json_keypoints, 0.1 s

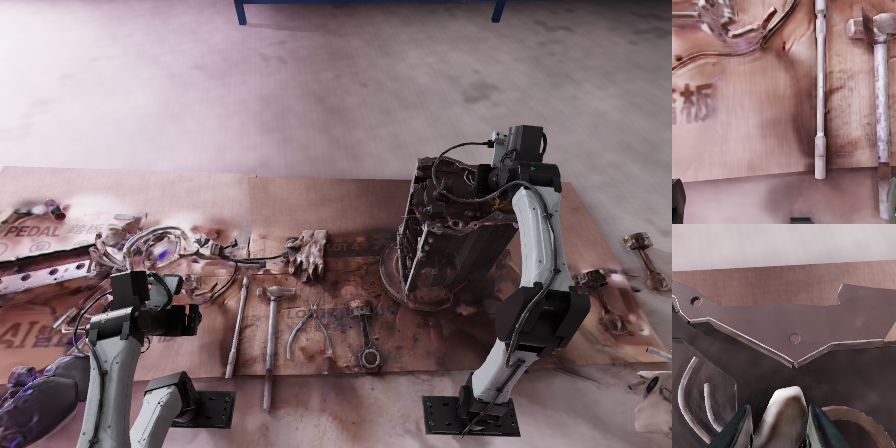R 474 -381 452, 65 -4 -76, -5 -100 0, 28. L 178 359 295, 42 0 -91, 0 -100 0, 98. Camera -131 -46 1134, 57 3 -82, 3 -100 -2
{"right": {"points": [395.4, -376.5, 542.7, 475.0, -356.7, 451.9, 472.5, -404.8, 452.0]}, "left": {"points": [127.4, 359.4, 403.9, 177.5, 300.0, 295.1, 177.8, 417.7, 294.7]}}

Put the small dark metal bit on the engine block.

{"right": {"points": [395.4, -376.5, 542.7, 474.3, -370.7, 451.9, 473.2, -390.7, 451.9]}, "left": {"points": [127.4, 359.4, 403.9, 177.5, 299.9, 295.2, 177.8, 417.8, 294.7]}}
